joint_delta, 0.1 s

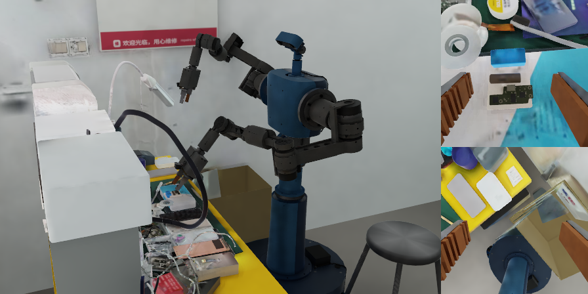R joints 35 34 -104 -76 -103 -94, 377 -389 290, 28 -1 -96, -58 -80 -16, 64. L joints 10 96 -64 -44 75 -74, 546 83 82, 62 -1 -78, -4 -100 -2, 54. Camera 942 1678 833, -32 -88 -34, -94 34 0

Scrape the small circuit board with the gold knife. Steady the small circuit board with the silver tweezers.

R439554495484553459492 L488436418462459577495
